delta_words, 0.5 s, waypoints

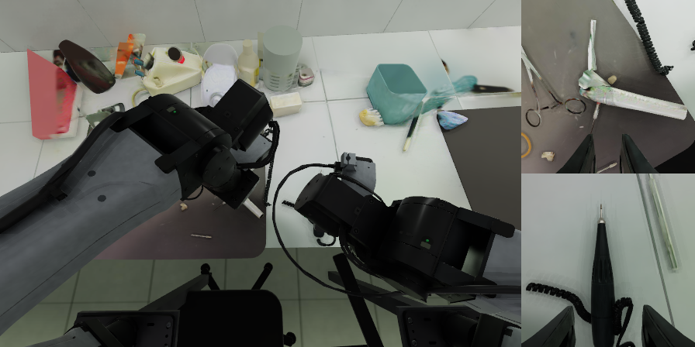R 155 431 75, 7 91 41, 99 -2 -13, 47. L -50 416 112, 7 99 10, 79 0 -61, 19. Camera 534, 1 95 31, 100 -1 0

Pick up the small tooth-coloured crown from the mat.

R right 0 tipaway 0 close 1 L right 42 down 52 away 23 tipnear 14 cw 23 tipleft 16 close 1
